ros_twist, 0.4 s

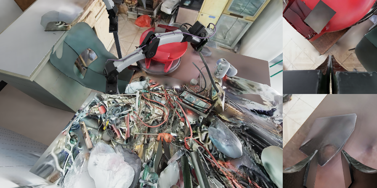R 669 -83 62, 80 21 -56, 24 -97 -1, 44. L 265 141 246, 38 -71 -59, -92 -36 -16, 0. Camera 171 -829 810, 3 45 -89, 100 -7 0

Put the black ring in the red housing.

right_twist: {linear: {x: 0.001, y: 0.000, z: 0.002}, angular: {x: 0.02, y: 0.00, z: 0.00}}
right_gripper: {position: 0.044}
left_twist: {linear: {x: 0.000, y: 0.000, z: 0.000}, angular: {x: 0.00, y: 0.00, z: 0.00}}
left_gripper: {position: 0.000}
